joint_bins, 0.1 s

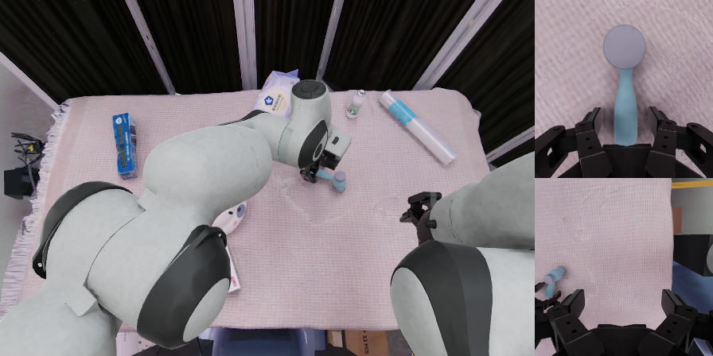R joints 1 -41 0 -153 0 113 45, 336 -241 304, 2 0 -100, -100 -3 -2, 85. L joints -19 46 -12 -91 -8 136 52, 590 -120 24, -12 -21 -97, -88 47 0, 53. Camera 236 -7 820, 37 4 -93, 9 -100 -1

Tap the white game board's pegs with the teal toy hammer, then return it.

128 128 128 128 128 128 128 255 128 128 128 128 128 128 128 35
